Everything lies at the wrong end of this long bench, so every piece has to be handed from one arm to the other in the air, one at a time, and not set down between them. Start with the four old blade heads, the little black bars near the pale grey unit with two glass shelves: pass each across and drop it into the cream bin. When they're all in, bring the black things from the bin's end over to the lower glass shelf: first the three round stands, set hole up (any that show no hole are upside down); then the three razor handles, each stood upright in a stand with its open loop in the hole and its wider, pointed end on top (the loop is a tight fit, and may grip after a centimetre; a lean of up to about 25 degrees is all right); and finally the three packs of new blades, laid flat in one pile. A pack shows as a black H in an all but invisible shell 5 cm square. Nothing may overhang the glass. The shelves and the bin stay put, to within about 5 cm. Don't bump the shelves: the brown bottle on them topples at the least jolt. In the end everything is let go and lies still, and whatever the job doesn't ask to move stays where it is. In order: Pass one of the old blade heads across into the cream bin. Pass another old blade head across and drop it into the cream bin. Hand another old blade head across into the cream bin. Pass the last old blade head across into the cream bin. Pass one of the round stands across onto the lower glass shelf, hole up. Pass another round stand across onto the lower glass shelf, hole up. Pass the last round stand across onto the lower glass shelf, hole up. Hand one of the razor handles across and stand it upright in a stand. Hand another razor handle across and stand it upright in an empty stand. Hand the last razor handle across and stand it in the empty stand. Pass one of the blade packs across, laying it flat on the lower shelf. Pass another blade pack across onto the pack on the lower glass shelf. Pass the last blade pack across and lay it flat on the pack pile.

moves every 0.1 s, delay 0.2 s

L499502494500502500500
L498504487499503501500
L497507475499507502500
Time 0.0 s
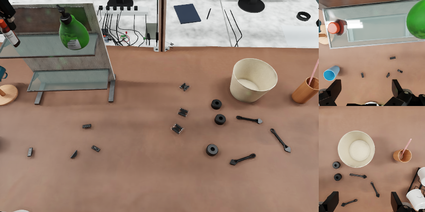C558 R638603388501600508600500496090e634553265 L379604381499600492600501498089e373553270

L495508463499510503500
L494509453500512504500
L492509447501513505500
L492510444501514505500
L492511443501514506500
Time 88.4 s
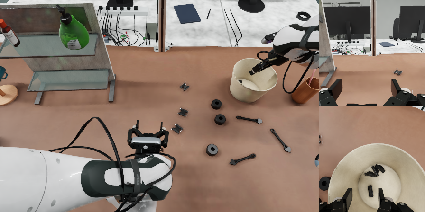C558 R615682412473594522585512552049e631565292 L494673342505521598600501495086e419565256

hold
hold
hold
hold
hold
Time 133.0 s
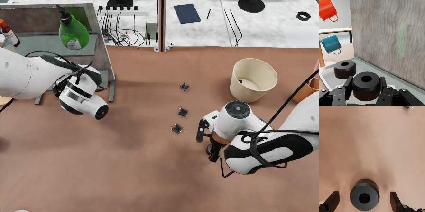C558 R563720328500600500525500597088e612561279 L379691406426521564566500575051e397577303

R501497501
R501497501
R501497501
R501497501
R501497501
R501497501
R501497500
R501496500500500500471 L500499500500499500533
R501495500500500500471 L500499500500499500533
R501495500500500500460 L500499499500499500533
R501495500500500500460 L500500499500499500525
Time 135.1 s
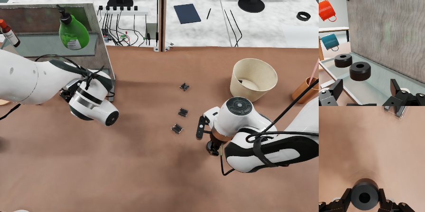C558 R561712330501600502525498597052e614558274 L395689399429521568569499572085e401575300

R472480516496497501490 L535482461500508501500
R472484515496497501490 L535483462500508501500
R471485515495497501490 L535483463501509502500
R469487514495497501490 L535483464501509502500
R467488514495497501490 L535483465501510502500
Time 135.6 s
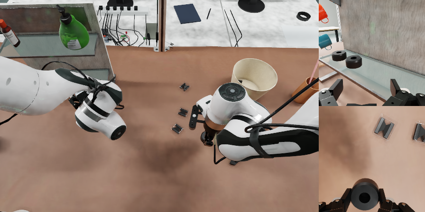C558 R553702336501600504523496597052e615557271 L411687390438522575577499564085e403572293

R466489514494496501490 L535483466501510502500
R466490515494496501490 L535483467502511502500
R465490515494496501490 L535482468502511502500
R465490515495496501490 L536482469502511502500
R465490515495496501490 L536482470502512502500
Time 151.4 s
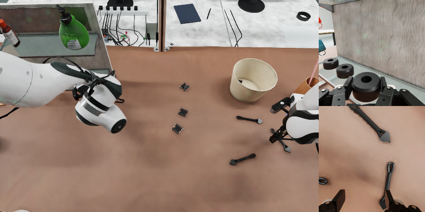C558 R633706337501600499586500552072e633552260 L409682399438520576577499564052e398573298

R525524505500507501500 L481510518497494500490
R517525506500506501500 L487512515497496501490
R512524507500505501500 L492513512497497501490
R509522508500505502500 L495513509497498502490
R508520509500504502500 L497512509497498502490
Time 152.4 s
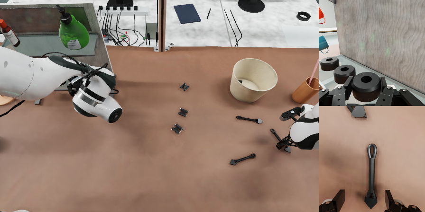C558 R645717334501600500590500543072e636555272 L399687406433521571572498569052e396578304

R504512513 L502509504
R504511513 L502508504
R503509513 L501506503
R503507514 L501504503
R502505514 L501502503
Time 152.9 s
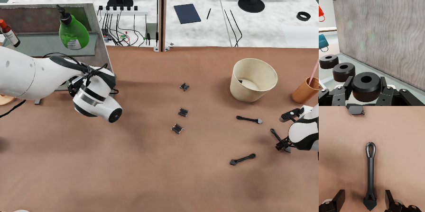C558 R646720334501600500591499542072e636556275 L399689407432521570572498570052e396579305

R502504514 L501502503
R502504513 L501502503
R502504512 L501502502
R502504512 L500502502
R502504512 L500502502
R502504512 L500502502
R502504512 L500502502
R501504511 L500502502
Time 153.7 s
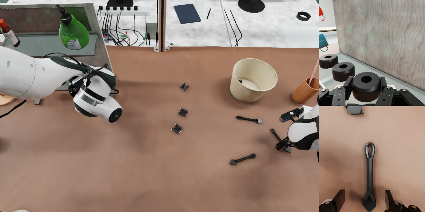C558 R646720334501600500591499541072e636557276 L399690407432521570572498570052e396579306

R501504508 L500502502
R500503504 L500502502
R499501501
hold
hold
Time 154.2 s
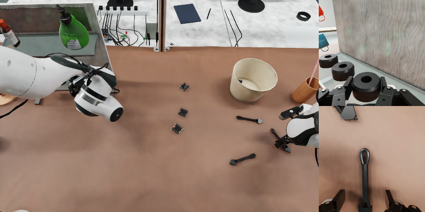C558 R647722337500600500591500540072e636558279 L399690408431521570571499570052e396580307

L501498499
L500498499
L500498499
L500498499
L500498499
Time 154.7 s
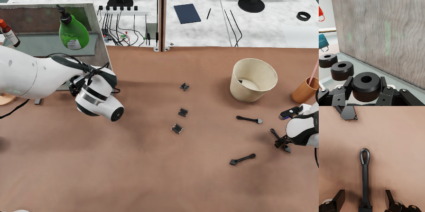C558 R646722337500600500592500540072e636558279 L399691408431521569571500570052e396581307

R500497500500499500460 L500498499500501500533
R501496500500498500460 L500498498500501500533
R501496500500498500460 L500498498500501500533
R501497499500498500460 L500498498500500500524
R501497499500499500461 L503497495500500500512
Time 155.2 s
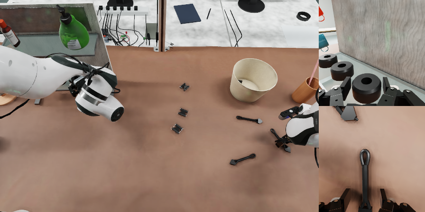C558 R646722337500600500591500541055e636558279 L399691408431521569571500570060e396581307

R501497499499499500471 L506496492
R500497498499500500486 L511494487
R500497498499500500489 L515493481
R499488498499498500489 L519491475499500500500
R497478498498497500489 L521489469
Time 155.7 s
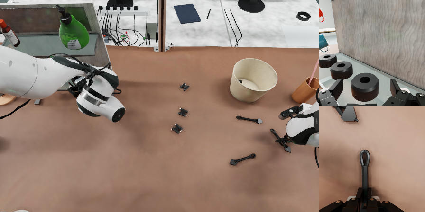C558 R647721338500600500591500542011e636558279 L401690408432521570571500570084e396581307

R486468499497495501490 L522488467498501502500
R475460501497492501490 L522486466498502504500
R476464501498492500490 L514488471498501504500
R468470501498490500490 L514488471497502505500
R464477499497490500490 L516489471496503506500
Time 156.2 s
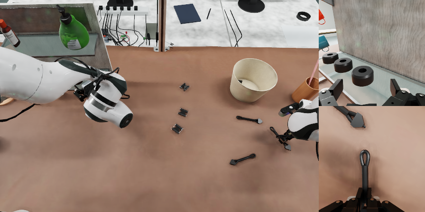C558 R643716339498600497589503545011e635556274 L411688401433520571573502568084e399580305

R459481500496489500490 L519489470494505509500
R456483502496489500490 L523489469494507511500
R455483503496490500490 L524489468493508512500
R454482504496491501490 L525489468493509513500
R454482503496492501490 L525489469493509514460
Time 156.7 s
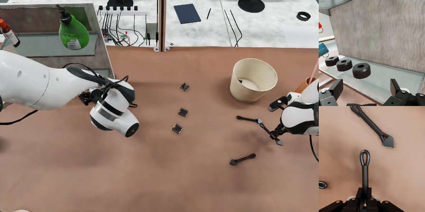C558 R629708340496600494582507556011e632553267 L420686394436517575577513563084e403579303

R453481503496492501490 L524489470493509514460
R453481503496492501490 L524489471493510514460
R453482503496492501490 L524489472493510514475
R453483504495492502490 L524489473493510514490
R454484504495492502490 L524488474493511515500
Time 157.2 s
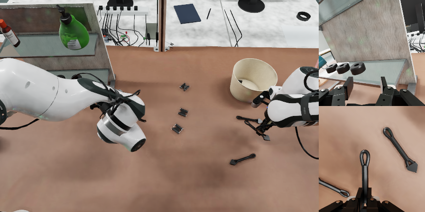C558 R612703342495599489574511567011e629553266 L431685385442514580579532552048e407579299

R454485505495492501490 L525488474493511515500
R454487506495491501490 L525488474494512515500
R454489506495491501490 L526488475494512515500
R453491506494491502490 L526488475494512514500
R454492507494491502490 L526488476494512514500
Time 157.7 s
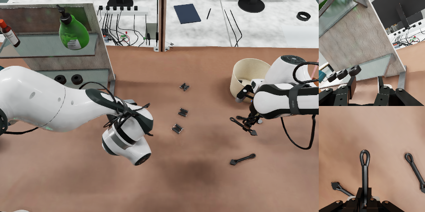C558 R596697344494599485566515574011e627554266 L441684378448513585577549540043e411578296

R454492508494491501490 L525488476494512514500
R454491508495491501490 L525488476495512515500
R454491508495491501490 L525488476496512516500
R454491508495490501490 L525489475498511517500
R455491508494490501490 L526489475499511517500
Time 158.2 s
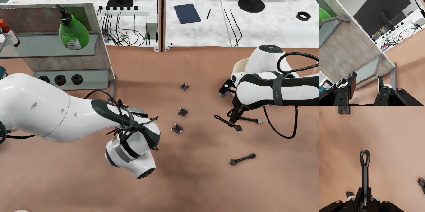C558 R577691346493598479555521581011e623556272 L454682370459512590570567523043e414577292

R455491509494490501490 L527491475499511517500
R455491510494491501490 L527493476499510517500
R455491510495491501490 L527495476499510518500
R455492510495491500490 L527497477499510518500
R455492510495491500490 L528499477499510518500
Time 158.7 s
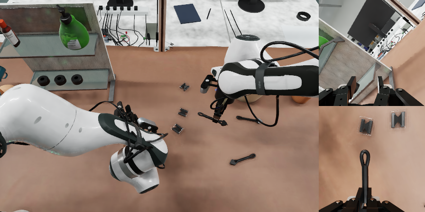C558 R560686348493596473543527586011e618559278 L465678362468507594557581513043e418577288

R456492510495490500490 L528499477500509517500
R457493511495490500490 L529499478500509517500
R457494511496490499490 L530499478500509517500
R458495511496491499490 L531500479499509517500
R458496512496491498490 L532500479499509517500
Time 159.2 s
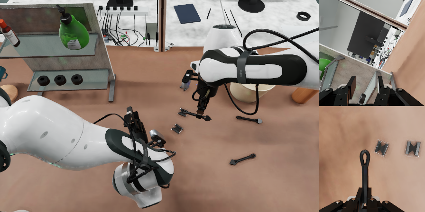C558 R544681350492594468532533589011e614564285 L475676355477503597541591507043e422578285

R458497512497491498490 L532499479499508517500
R458498513498490498490 L532499479499508517500
R460500513498491498490 L531499482499508517500
R465502512499491497490 L529500485499508516500
R475505513500493496490 L523501489500507513500
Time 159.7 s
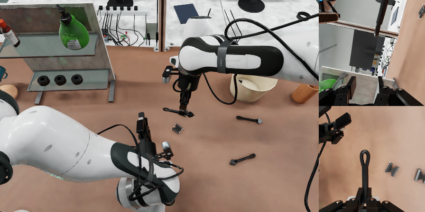C558 R524676350491591461519540590011e606572293 L487675347488500599518598502043e425579282

R480507513501494496490 L518503496499505510500
R485507513501495495490 L513505501499504507500
R489507512502496495490 L511505504499504506500
R491507511502496495490 L510506505499503505500
R494508510503497495490 L508507506498503504500
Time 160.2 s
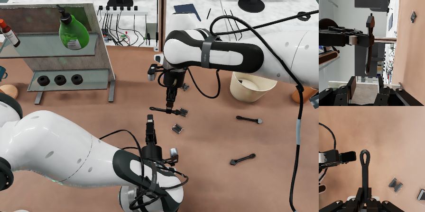C558 R511674351491590457510544589011e600581299 L494673345495499600504600501043e426580280

R499509510503498494490 L506508505498502502500
R500509509503498494490 L505508506498502502500
R500509509503498494490 L504508506
R499508509503498494490 L503508507
R499509509503498494490 L502508508
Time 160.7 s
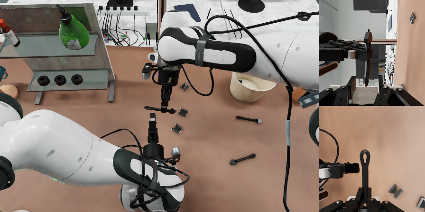C558 R507673351491589455507545589011e597585301 L496672346496499600500600502043e426580281

R501510509504498494490 L502508506
R504511509504498493490 L502508505
R506511508504499493490 L502508504
R508510508504499493490 L502508503
R508510508504499493490 L502507502
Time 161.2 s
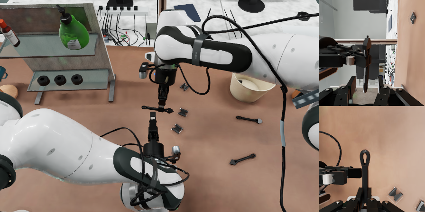C558 R504673352491589455506546589011e596587302 L496672347496498600500600502043e426580281

R509510508504499493490 L501504501
R509510508504499493490 L501502499
R508511508504499493490 L502501498
R508511508504500493490 L502500498
R508511507504500493490 L502500498
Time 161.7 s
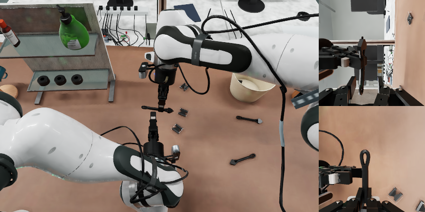C558 R504673352491589455506546589011e595588302 L497674348497500600499600500043e426580281

R508511507504500493490 L501500498
R508511507504500493490 L501500498
R508511507504500493490 L501500498
R508511507504500493490 L501500498
R507509506503500494490 L501500498
R504506505502501496490 L501500498
R502503504501501497490
R503501504
R503500503
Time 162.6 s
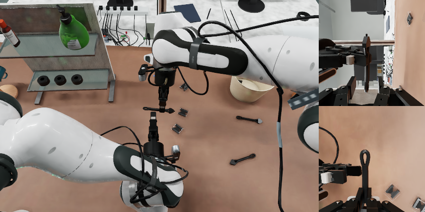C558 R506675353495590457506544590011e594589302 L497675348497500600499600500043e426580281

R502500503
R502500503
R503500502
R503500502
R503500502
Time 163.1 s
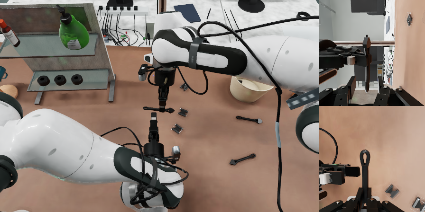C558 R506675353496590457506544590011e594590303 L497675348498500600499600500043e427580281

R503500502
R503500502
R503500502
R503500502
R502500502
R502500502
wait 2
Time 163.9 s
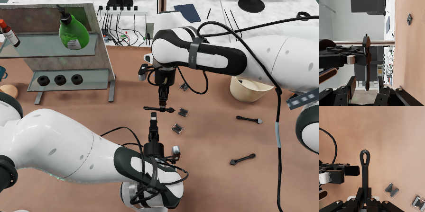C558 R506675353496590457507543590011e594590303 L497675348498500600499600500043e427580281

hold
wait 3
L500500507
L499499513
L499499518
L500500519
